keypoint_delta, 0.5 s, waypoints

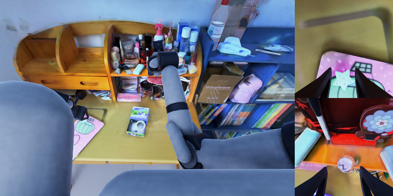R 44 410 604, -10 64 76, 99 0 13, 47. L -343 639 486, 18 92 34, 96 -9 -26, 34. Base. Camera 670, 0 71 70, 100 0 0

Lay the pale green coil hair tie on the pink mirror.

R500499500495501499504501500 L506487506505500498496501500 B500500500
